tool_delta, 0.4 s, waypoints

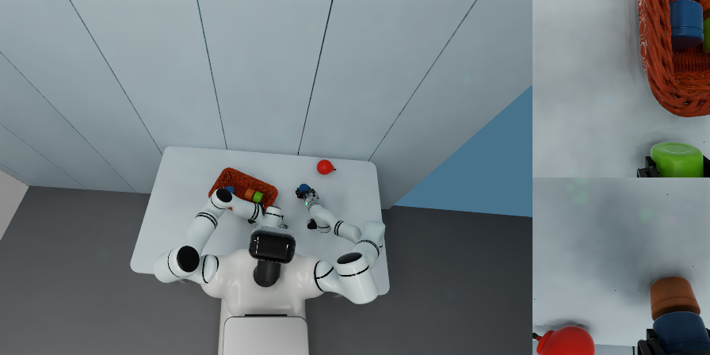R 212 1267 586, -9 67 74, -99 0 -12, 51. L 78 1284 411, 13 97 23, 46 -26 85, 51. Camera 1336, 2 89 46, 100 -2 0

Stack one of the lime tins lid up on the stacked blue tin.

R502502504500500500459 L499499508497500500459
